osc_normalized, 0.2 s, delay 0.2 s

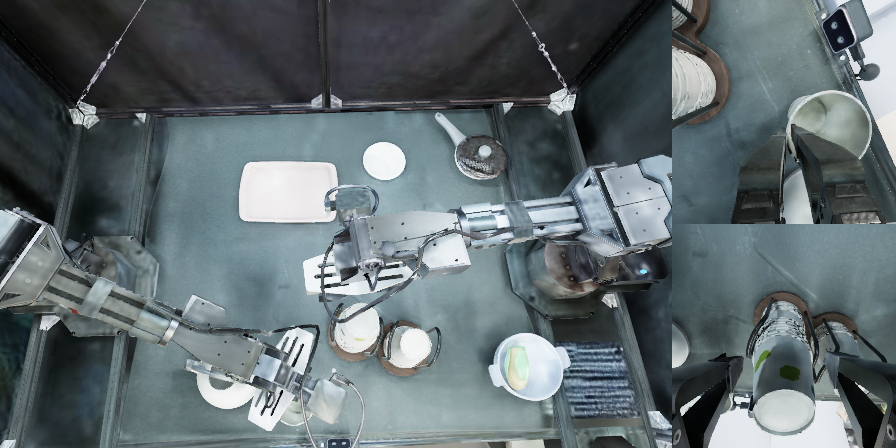R -65 -34 220, -2 -1 -100, 8 -100 1, 61. L -200 62 94, -20 -28 -94, -90 44 5, 1. Camera -175 9 838, 34 -2 -94, -4 -100 1

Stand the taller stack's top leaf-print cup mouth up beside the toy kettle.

[0.000, 0.000, 0.000, 0.000, 0.000, 0.000, -1.00, -0.003, -0.001, 0.002, 0.000, 0.000, 0.000, 1.00]
